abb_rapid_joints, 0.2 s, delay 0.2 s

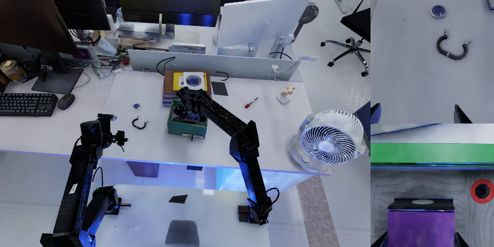R joints 38 129 116 -61 15 44, 421 -21 84, 35 -5 -94, -13 -99 0, 54. L joints 10 46 39 -37 6 8, 263 322 158, 70 0 -72, -1 -100 -1, 63. Camera -137 9 932, 52 1 -85, 5 -100 2
T_ROB_R: MoveAbsJ [38.1,128.9,116.2,-60.7,15.2,44.2], vmax, fine, tool0;
T_ROB_R: g_MoveTo 54.4;
T_ROB_L: MoveAbsJ [9.8,45.7,39.4,-36.8,6.2,7.8], vmax, fine, tool0;
T_ROB_L: g_MoveTo 62.7;

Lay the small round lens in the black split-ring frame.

T_ROB_R: MoveAbsJ [38.0,127.4,121.5,-67.1,15.2,43.9], vmax, fine, tool0;
T_ROB_R: g_MoveTo 53.7;
T_ROB_L: MoveAbsJ [9.7,54.7,39.4,-28.1,8.7,10.3], vmax, fine, tool0;
T_ROB_L: g_MoveTo 63.1;
